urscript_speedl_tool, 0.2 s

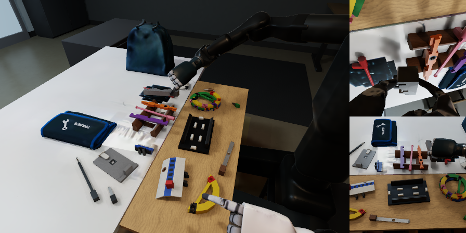R -10 480 753, -63 78 5, -35 -23 -91, 27, tips 9 90 177, 9 138 189, -6 89 119, -24 94 123, -44 99 121. L 97 423 224, -60 50 62, -71 -69 -14, 84, tips -15 78 176, -13 182 177, 3 103 116, 23 104 115, 41 111 118. Camera 570, 0 63 77, 100 0 0

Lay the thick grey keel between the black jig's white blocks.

speedl(in_tool([0.025, 0.081, -0.075, -0.38, 0.38, 0.52]), a=5) # right
rq_move(255) # right
set_thumb([0.000, 0.000, 0.000]) # right
set_index([0.000, 0.000, 0.000]) # right
set_middle([0.000, 0.000, 0.000]) # right
set_ring([0.000, 0.000, 0.000]) # right
set_little([0.000, 0.000, 0.000]) # right
speedl(in_tool([0.000, 0.000, 0.000, 0.00, 0.00, 0.00]), a=5) # left
rq_move(18) # left
set_thumb([0.000, 0.000, 0.000]) # left
set_index([0.000, 0.000, 0.000]) # left
set_middle([0.000, 0.000, 0.000]) # left
set_ring([0.000, 0.000, 0.000]) # left
set_little([0.000, 0.000, 0.000]) # left
